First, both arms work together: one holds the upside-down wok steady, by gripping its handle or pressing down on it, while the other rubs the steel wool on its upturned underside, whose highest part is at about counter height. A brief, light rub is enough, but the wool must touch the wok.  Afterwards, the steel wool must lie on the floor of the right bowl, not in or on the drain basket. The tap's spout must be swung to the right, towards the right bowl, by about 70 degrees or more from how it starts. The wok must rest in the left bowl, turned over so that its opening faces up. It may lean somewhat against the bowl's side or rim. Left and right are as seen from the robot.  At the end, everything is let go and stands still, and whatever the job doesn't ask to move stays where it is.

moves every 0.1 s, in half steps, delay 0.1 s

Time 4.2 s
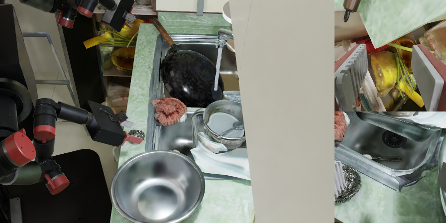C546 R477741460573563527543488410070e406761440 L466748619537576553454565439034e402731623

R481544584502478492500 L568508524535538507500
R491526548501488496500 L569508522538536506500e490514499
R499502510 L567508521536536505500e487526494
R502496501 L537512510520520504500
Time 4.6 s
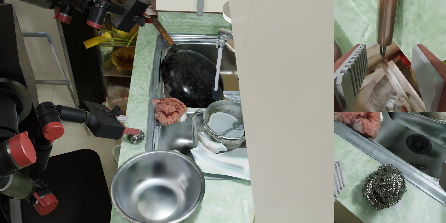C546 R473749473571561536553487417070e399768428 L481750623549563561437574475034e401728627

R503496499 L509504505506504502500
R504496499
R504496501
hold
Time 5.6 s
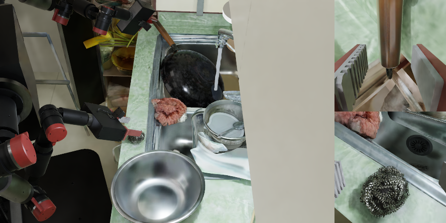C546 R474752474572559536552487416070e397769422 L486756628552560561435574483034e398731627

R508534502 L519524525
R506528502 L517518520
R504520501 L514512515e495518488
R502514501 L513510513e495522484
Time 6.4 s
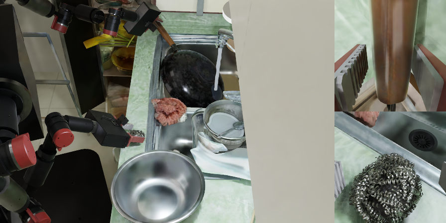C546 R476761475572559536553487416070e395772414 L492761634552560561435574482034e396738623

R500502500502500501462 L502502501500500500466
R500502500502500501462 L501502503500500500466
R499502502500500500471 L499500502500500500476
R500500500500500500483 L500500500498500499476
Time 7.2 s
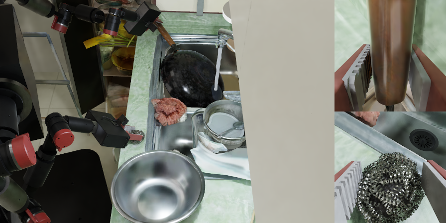C546 R477760476572560536553487416043e397771416 L492761634552560561435574482025e396738623

R568430543505500504490
R588462560506498506490
R572480584506496508494
R557484604507496511500
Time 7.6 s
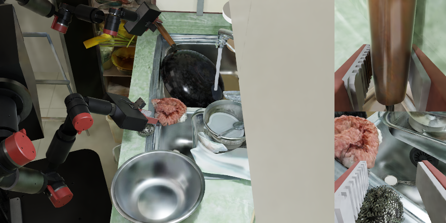C546 R491749485569562538554491416035e411764434 L492761634552560561435574483025e396738623

R543488615509494511500
R500500500500500500500
R500500500500500500500
R513498531
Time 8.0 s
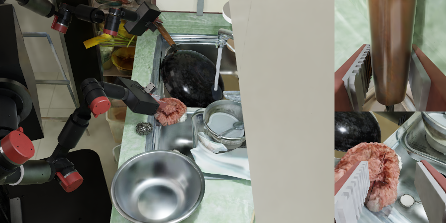C546 R497748498566563541556496417033e417759442 L492761634552560561435574483025e396738623

R504494520
hold
hold
R473502472499502496537
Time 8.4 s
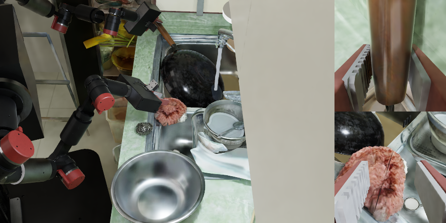C546 R498747501565563543556497417033e417758443 L492761634552560561435574483025e396738623

R444504444497502491537
R435506439495502488528
R436508437495504488515
R437508440497504491500
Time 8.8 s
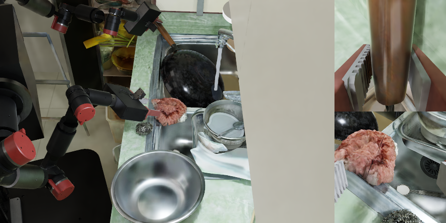C546 R487747491570559540554492416068e409764436 L492761634552560561435574483025e396738623

R434508437497502491500
R462506462497500495500
R492504491
hold
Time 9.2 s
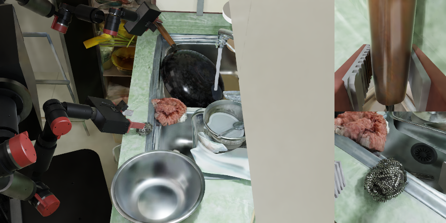C546 R477749481573557538553488416070e400768426 L492761634552560561435574483025e396738623

hold
R509520505
R517542512
R520548511
R518544508
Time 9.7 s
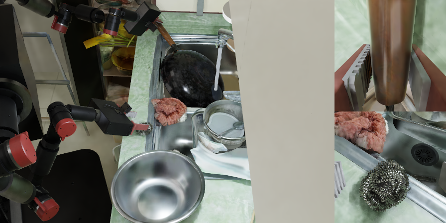C546 R480754482574556538552488416070e400770422 L492761634552560561435574483025e396738623

R515534507
R510528507
R507520504
R506514502
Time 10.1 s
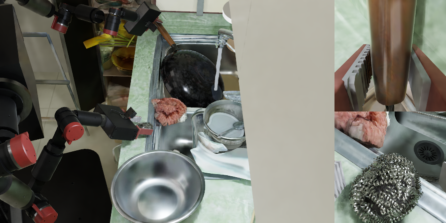C546 R483761484574556538552487416070e399771418 L492761634552560561435574483025e396738623

R504506501
hold
hold
hold
R500502500500500500462
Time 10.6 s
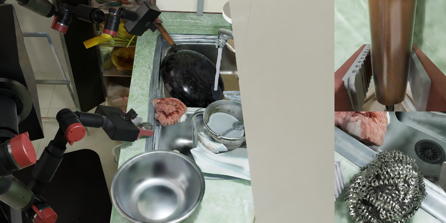C546 R483762484574556538553487416070e399771417 L492761634552560561435574482025e396738623

R500502500500500500462
R500502500500500500471
R500502500500500500484
R502500501500500500486
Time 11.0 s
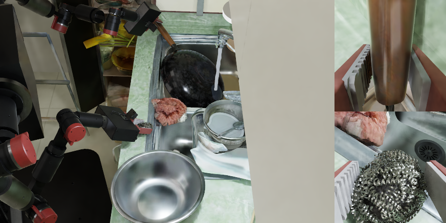C546 R483762484574556538552487416047e400771418 L492761634552560561435574482025e396738623

R500500500500500500486
R499500502500500500486
hold
R517456514
R532412525501500503490
R551426558506498506490
R563464583508496509490
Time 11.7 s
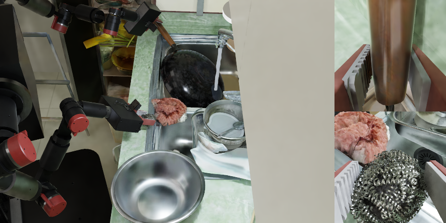C546 R488753489572557538553489416046e407767428 L492761634552560561435574482025e396738623

R555478602509496511490
R544486613508494513490
R537488613508494513490
R536490617508496513490
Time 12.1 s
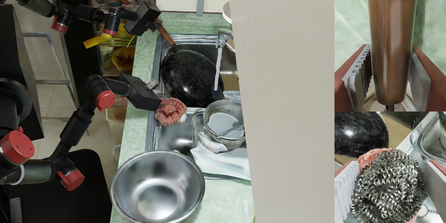C546 R499750510565562544556499417046e418757444 L492761634552560561435574482025e396738623

R534494616506494513490
R532494615508494513490
R534498616508494513490
R534504616506494513490e566426530
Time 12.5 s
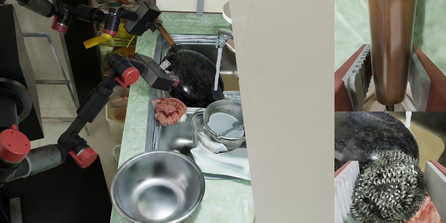C546 R507750535557566549559510420046e428744455 L492761634552560561435574482025e396738623

R535532601507496511490e562438518
R538554590506496508490
R521548551503498505490
R507526519
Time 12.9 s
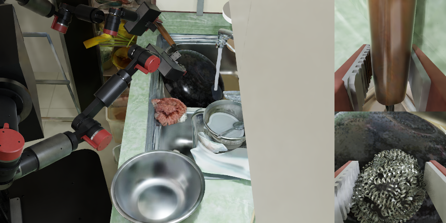C546 R514758555550567554560518422046e439732459 L492761634552560561435574482025e396738623

R499518508
R498514506
R499510504
R499508502
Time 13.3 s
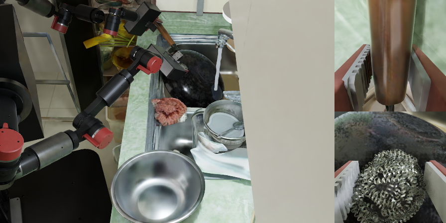C546 R515759558551566556560519422046e440731459 L492761634552560561435574483025e396738623

R500506500
R498504499
R498504499
R498504499
R498504499
R498504499
R498504499
R498504499
R527500502
R553494504
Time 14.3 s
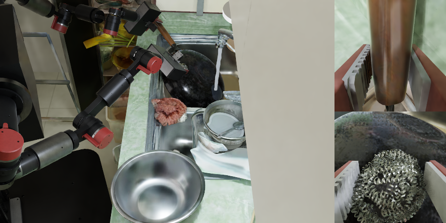C546 R516759558551565556560519423046e441730459 L492761634552560561435574483025e396738623

R526490510
R494488519
R459492516
R437496507
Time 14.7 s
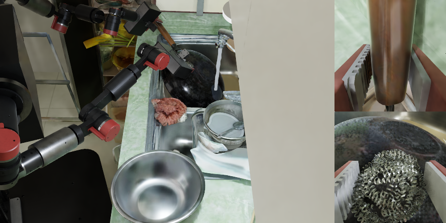C546 R520758560551566555560518422046e444724460 L492761634552560561435574483025e396738623

R447504494
R468510481
R511506480
R543502484
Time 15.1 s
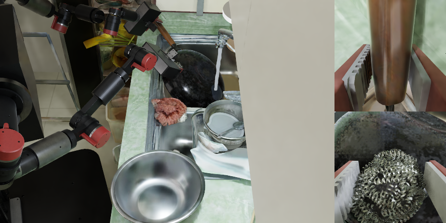C546 R511759559550566556560519423046e438731460 L492761634552560561435574483025e396738623

R556504495
R556504508
R524496516
R491490520
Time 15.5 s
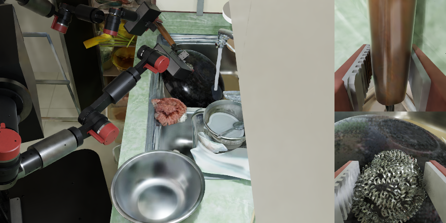C546 R522759558551566555560519422046e444726459 L492761634552560561435574483025e396738623

R457492516
R439494506
R452502493
R466514483
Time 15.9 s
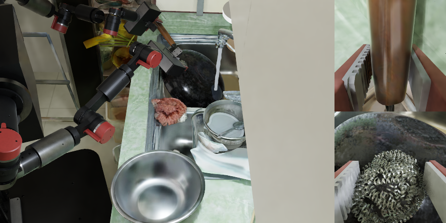C546 R513757560551566555560519422046e441727461 L492761634552560561435574483025e396738623

R510508482
R542504482
R531502487
R507500498
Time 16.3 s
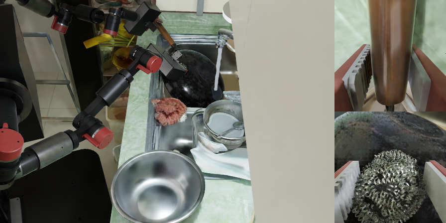C546 R515759557550566556560519422046e440731459 L492761634552560561435574483025e396738623

hold
hold
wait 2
R523506505
R548510509
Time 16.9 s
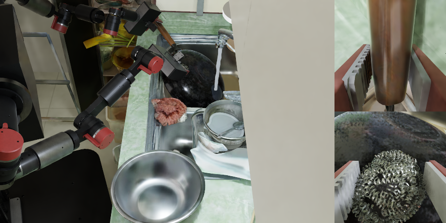C546 R517759557551566556560519422046e441729459 L492761634552560561435574483025e396738623

R525500514
R493492521
R459492516
R437496507
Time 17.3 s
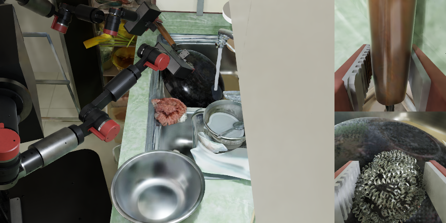C546 R520758560552566555560518422046e444725460 L492761634552560561435574483025e396738623

R450506492
R468512481
R507510479
R542506482
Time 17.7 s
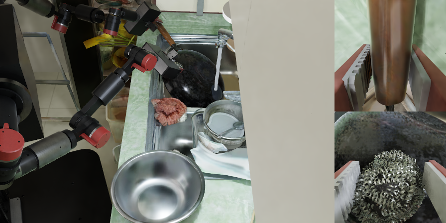C546 R511759559551566556560519423045e438731460 L492761634552560561435574483025e396738623

R558502496
R559504506
R525498514
R491490520
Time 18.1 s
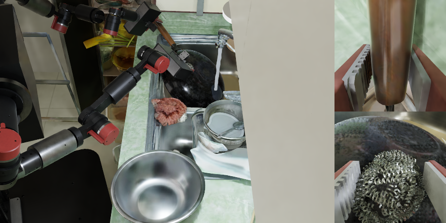C546 R522759559551566555560519422045e444726459 L492761634552560561435574483025e396738623

R460494514
R435496506
R446506493
R466514483
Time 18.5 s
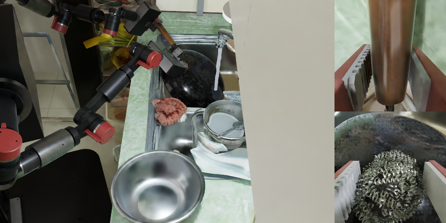C546 R514758560552565555560518422045e441728461 L492761634552560561435574483025e396738623

R509510480
R542506482
R531502489
R509502497
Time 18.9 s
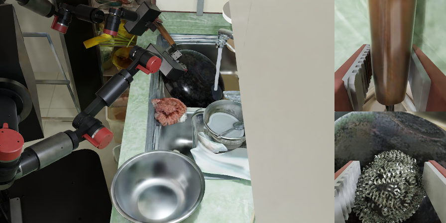C546 R515758558551565556560519423045e440731459 L492761634552560561435574483025e396738623

hold
hold
hold
R498506499497500501514
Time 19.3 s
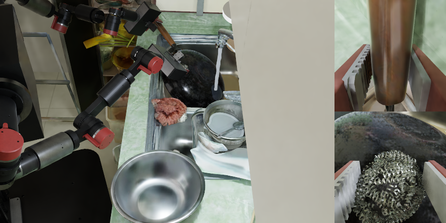C546 R516758557551565556560519423045e440731459 L492761634552560561435574483025e396738623

R496510499
R496510499500500500496
R498506499500500500489
R498502499500500500495
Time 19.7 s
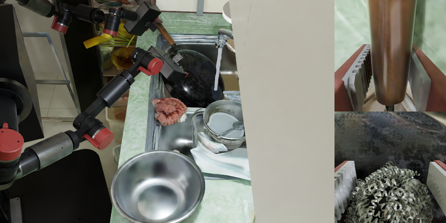C546 R515762557550567555560518422050e440731459 L492761634552560561435574483025e396738623

hold
hold
hold
hold
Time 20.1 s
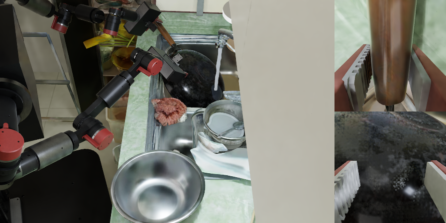C546 R515762557550567555560519422048e440731459 L492761634552560561435574483025e396738623

hold
hold
hold
hold
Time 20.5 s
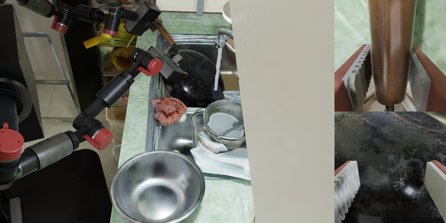C546 R515762557550567555560519422048e440731459 L492761634552560561435574483025e396738623

hold
hold
hold
hold
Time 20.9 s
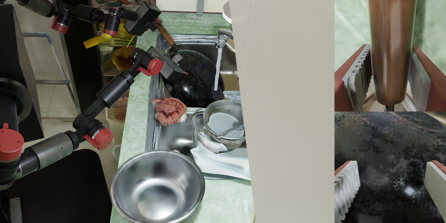C546 R515762557550567555560519422048e440731459 L492761634552560561435574483025e396738623

hold
hold
hold
R492462479496506507522 L495492488
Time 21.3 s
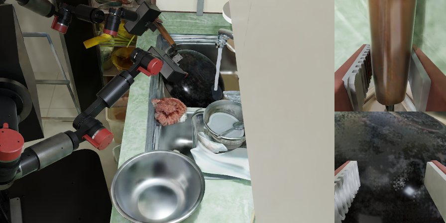C546 R515762557550567555560519422048e440731459 L492761634552560561435574483025e396738623

R485422455490510511522 L491484476498500499490
R485430428486514517514 L486470460491498501490
R486460407485518520500 L482460446489498503490
R489482396483520522500 L483446427485496501490e546496450
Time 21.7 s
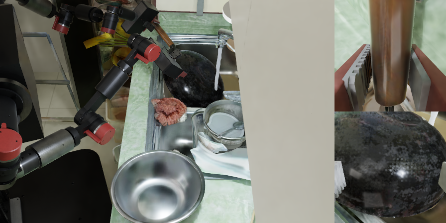C546 R512750545547576545551518416070e442727460 L489758628550564559434572478024e399738620

R492492394483520522500 L485438417482492505490e561488434
R496498442492512512500 L494434414479488508490
R500498485 L502426415476484509490
L503432425472478510490
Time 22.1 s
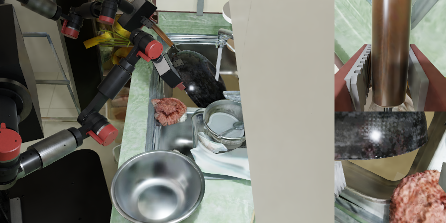C546 R511749528542585532539515409070e444726459 L486745611542574553432564464023e411733607

L507438431470476509490
L504454440470476507490
L501466452471474505490
L498476461474474502490
